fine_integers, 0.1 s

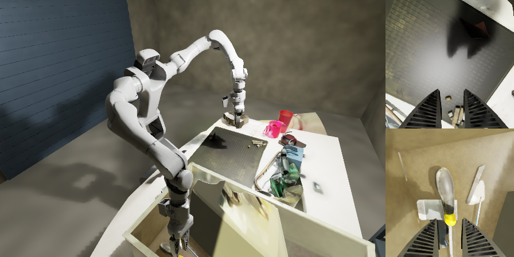R 421 -537 61, 16 -24 -96, 11 97 -23, 41. L 326 246 194, 8 5 -100, -54 84 0, 41. Base. Camera 657 -818 900, -44 70 -56, 84 54 0
42064,-53691,6053,1323,29459,-3531,4143,32631,24617,19366,-8649,29198,396,4089,0,0,0

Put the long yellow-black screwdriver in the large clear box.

41111,-53063,8951,1764,29523,-3585,4234,32630,24617,19369,-8640,29211,418,4188,2,1,0
